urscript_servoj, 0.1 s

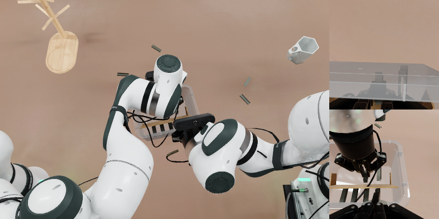R joints 78 8 1 -141 -77 141 133, 192 -45 132, 65 14 -75, 21 -98 -1, 0. L joints 55 -70 -107 -112 -75 111 -32, 290 25 30, -2 2 -100, 22 -97 -2, 15. Camera -93 20 1037, 36 1 -93, -1 -100 -1
servoj([1.3601, 0.1319, 0.0151, -2.4693, -1.3393, 2.4694, 2.3252]) # right
rq_move(255) # right
servoj([0.9664, -1.2275, -1.8738, -1.9591, -1.3154, 1.9457, -0.5503]) # left
rq_move(211) # left

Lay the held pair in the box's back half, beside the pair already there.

servoj([1.3599, 0.1362, 0.0161, -2.4694, -1.3262, 2.4695, 2.3206]) # right
servoj([0.9878, -1.2457, -1.8915, -1.9404, -1.3426, 1.9744, -0.5245]) # left
rq_move(255) # left
